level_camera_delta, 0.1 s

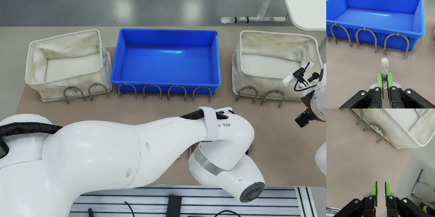R 416 663 360, 24 89 39, 79 -41 45, 16. L 121 785 405, -21 49 84, 97 1 24, 10. Camera 853, -2 87 49, 100 2 0

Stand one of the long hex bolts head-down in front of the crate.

R500500500500500500501 L508496505504500500491
